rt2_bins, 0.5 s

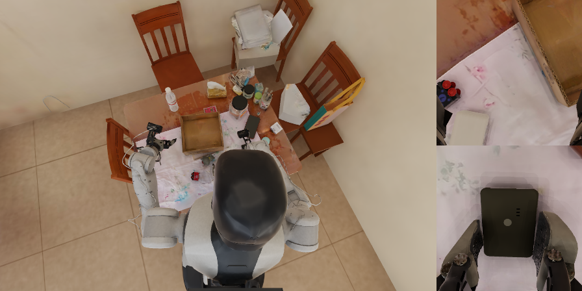R 443 -134 18, 31 10 -94, 32 -95 0, 50. L 455 344 192, 77 -21 -60, -26 -96 0, 120. Camera 35 58 1255, 33 -1 -94, 1 -100 1

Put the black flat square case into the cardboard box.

0 137 171 188 129 127 123 236 128 128 128 128 128 128 0
